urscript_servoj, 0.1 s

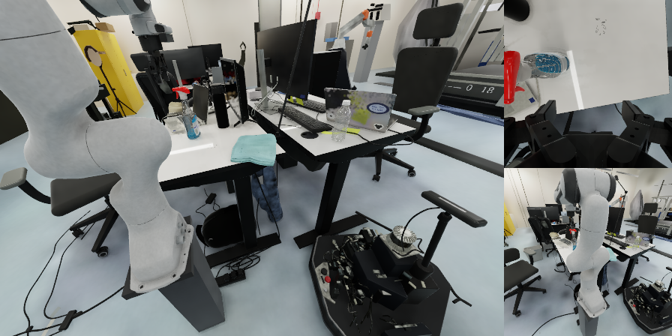R joints -5 -11 -5 -115 0 105 48, 498 -85 324, 2 1 -100, -98 21 -2, 78. Camera -409 -209 413, 79 -20 -57, -30 -95 -8
servoj([-0.0841, -0.1921, -0.0809, -2.0031, -0.0085, 1.8283, 0.8331])
rq_move(21)

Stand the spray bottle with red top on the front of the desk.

servoj([-0.0983, -0.0094, -0.0968, -1.8032, -0.0007, 1.7943, 0.8688])
rq_move(31)
